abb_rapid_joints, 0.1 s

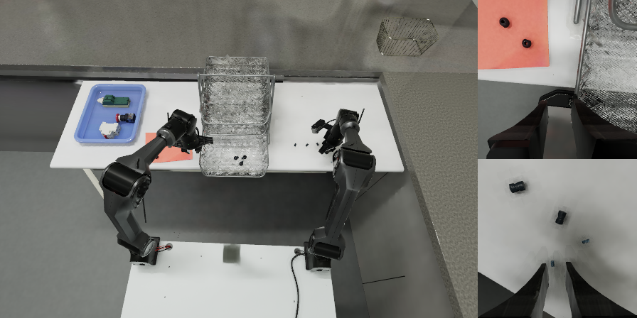R joints -13 124 -92 2 63 -57, 414 -387 28, 0 1 -100, 69 -73 0, 17. L joints -24 103 -79 3 65 -32, 339 154 123, 12 2 -99, 13 -99 0, 27. Camera -161 -27 978, 48 1 -88, 3 -100 0
T_ROB_R: MoveAbsJ [-12.5,123.9,-92.1,1.6,62.7,-57.4], vmax, fine, tool0;
T_ROB_R: g_MoveTo 16.7;
T_ROB_L: MoveAbsJ [-24.0,102.8,-78.9,2.7,65.3,-32.4], vmax, fine, tool0;
T_ROB_L: g_MoveTo 26.6;

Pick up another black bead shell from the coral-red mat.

T_ROB_R: g_MoveTo 16.1;
T_ROB_L: MoveAbsJ [-14.1,102.8,-74.6,2.9,62.8,-52.7], vmax, fine, tool0;
T_ROB_L: g_MoveTo 27.7;
